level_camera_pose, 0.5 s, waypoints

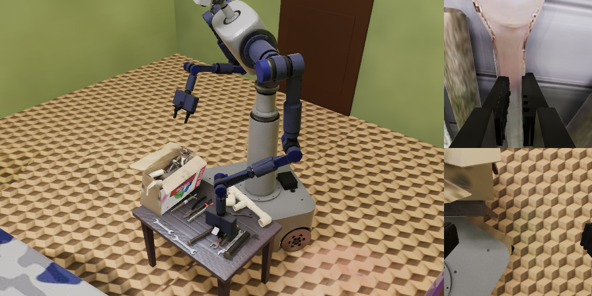R -234 1118 1925, -30 89 -34, -74 0 67, 82. L -6 1395 1303, 0 100 1, -82 -1 57, 8. Base. Head 0 75. Camera 1408, 0 56 83, 100 0 0
R442779731470589466426500567082 L499849576500600501418499557008 B500500500 E500500

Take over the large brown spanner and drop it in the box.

R442779731469589467426500568082 L498834576500600500417500556000 E500499
